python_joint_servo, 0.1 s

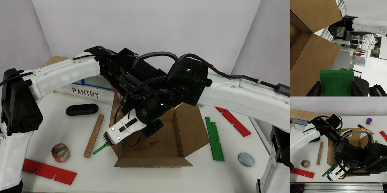R joints 73 105 112 -67 3 -65, 137 25 266, 19 47 -86, -63 -61 -47, 5. L joints -46 122 120 -69 61 -18, 215 -30 255, -51 -73 -46, -32 -34 89, 43. Camera -183 -18 678, 74 0 -67, 2 -100 2
right.servo_j([1.269, 1.825, 1.954, -1.169, 0.045, -1.130])
right.gripper.move(0.005)
left.servo_j([-0.795, 2.124, 2.087, -1.200, 1.066, -0.317])
left.gripper.move(0.043)

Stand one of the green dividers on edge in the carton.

right.servo_j([1.269, 1.825, 1.954, -1.170, 0.044, -1.129])
right.gripper.move(0.000)
left.servo_j([-0.796, 2.124, 2.087, -1.200, 1.064, -0.317])
left.gripper.move(0.035)
